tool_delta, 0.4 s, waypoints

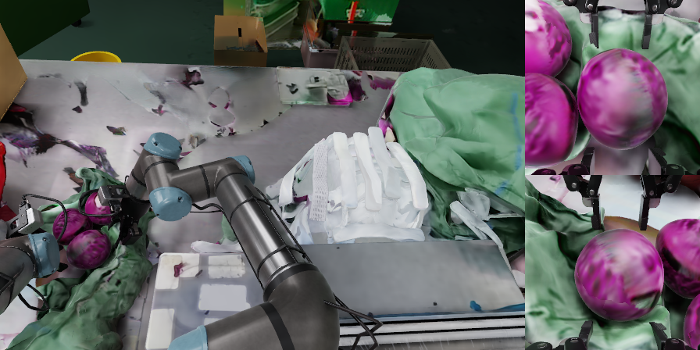R -309 835 457, -46 85 -26, -50 0 87, 52. L -426 833 391, 35 91 20, 50 0 -87, 51. Camera 902, 6 77 63, 100 -8 0

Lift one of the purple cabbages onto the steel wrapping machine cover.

R497500527500500500499 L502500525500500500501
